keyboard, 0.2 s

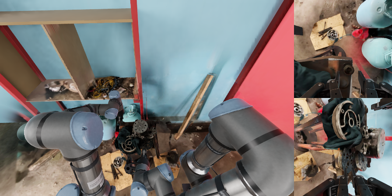R -30 840 309, 5 64 76, 5 -77 64, 12. L -233 872 594, 0 100 0, -7 0 100, 43. Camera 917, -1 71 70, 100 2 0

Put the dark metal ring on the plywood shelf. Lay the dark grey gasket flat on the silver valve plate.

R> f7 i5 q1 L> f6
